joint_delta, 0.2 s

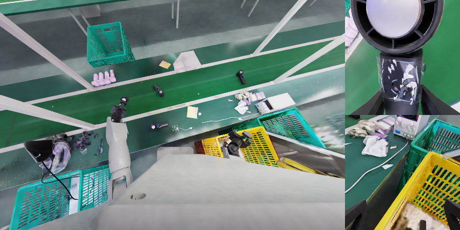R joints 42 -4 -12 110 -18 -4 -40, 262 -481 175, 55 -74 -39, -74 -65 18, 89. L joints -13 8 21 -93 -44 21 26, 498 498 149, 72 28 -64, -24 -77 -60, 40. Torso joints -110. Base. Camera 162 58 918, 33 -1 -94, 0 -100 1

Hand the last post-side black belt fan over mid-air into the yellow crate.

R501503510493547512513501 L484493488489499475488460 B500500500
